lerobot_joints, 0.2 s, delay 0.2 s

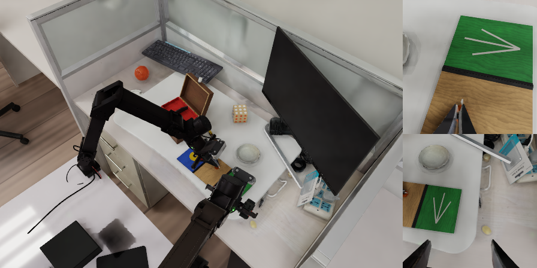R joints 11 45 46 -44 3 2, 250 -258 152, 70 10 -71, 14 -99 0, 62. L joints -40 114 74 -8 22 27, 346 -76 27, 19 -69 -70, -96 -27 0, 6. Camera -150 -491 1063, 43 43 -79, 71 -70 0
{"right_j1.pos": 11.5, "right_j2.pos": 44.7, "right_j3.pos": 45.7, "right_j4.pos": -43.9, "right_j5.pos": 2.9, "right_j6.pos": 1.7, "right_grip.pos": 71, "left_j1.pos": -39.8, "left_j2.pos": 113.6, "left_j3.pos": 74.4, "left_j4.pos": -8.4, "left_j5.pos": 21.6, "left_j6.pos": 26.6, "left_grip.pos": 6}

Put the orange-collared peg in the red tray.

{"right_j1.pos": 11.5, "right_j2.pos": 44.7, "right_j3.pos": 45.7, "right_j4.pos": -43.9, "right_j5.pos": 2.9, "right_j6.pos": 1.7, "right_grip.pos": 73, "left_j1.pos": -39.9, "left_j2.pos": 111.6, "left_j3.pos": 76.1, "left_j4.pos": -12.4, "left_j5.pos": 21.0, "left_j6.pos": 26.9, "left_grip.pos": 0}
